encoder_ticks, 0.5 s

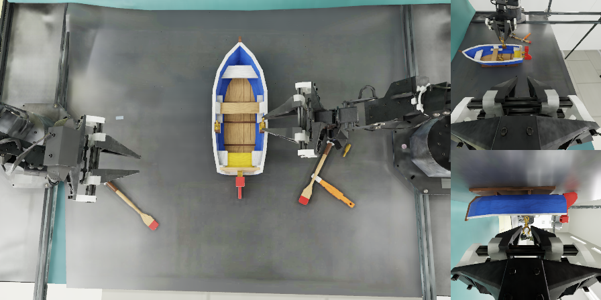R joints -11 1 63 163 43 8, 38 -74 101, -1 93 -37, -100 -1 -1, 20. L joints -30 -41 66 66 26 -80, -63 189 177, -3 -85 -53, -100 3 0, 22. Camera -149 -8 816, 18 3 -98, 2 -100 -3
1921,2057,2761,3908,2535,2136,20,1706,1582,2800,2801,2340,1141,22

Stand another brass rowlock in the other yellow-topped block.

1916,2063,2762,3904,2537,2136,0,1706,1582,2800,2801,2340,1141,23
